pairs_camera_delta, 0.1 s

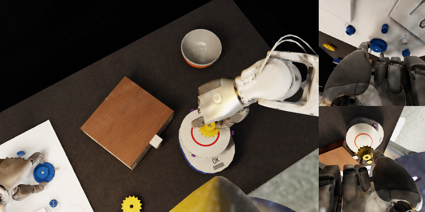R 126 45 787, 2 38 92, 98 15 -8, 24, tips -43 -77 194, -40 -112 198, -22 -78 99, -2 -81 93, 16 -87 81. L -339 193 909, 21 26 94, -19 -94 30, 50, tips -49 67 193, -47 130 199, -20 79 100, 0 81 94, 18 85 83. Camera 955, 0 -30 -95

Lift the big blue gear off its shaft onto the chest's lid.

R: position x=+0 y=+0 z=+0 rotation rx=+0.1 ry=-0.1 rz=-0.1 grip=-24 thumb thumb_x=+0 thumb_y=+0 thumb_z=+0 middle middle_x=+0 middle_y=+0 middle_z=+0 little little_x=+0 little_y=+0 little_z=+0 | L: position x=+0 y=+1 z=+3 rotation rx=+0.0 ry=+0.0 rz=+0.1 grip=+2 thumb thumb_x=+0 thumb_y=+1 thumb_z=+0 index index_x=+0 index_y=+0 index_z=+0
